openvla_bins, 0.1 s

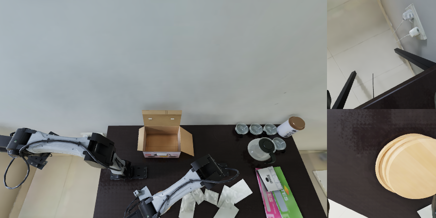R -47 472 777, 0 50 87, 79 -54 31, 97. L -508 191 749, -21 31 93, 43 -82 37, 98. Camera 1001, 1 -50 -86

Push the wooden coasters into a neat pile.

126 129 127 129 130 127 240 128 128 128 128 128 128 255
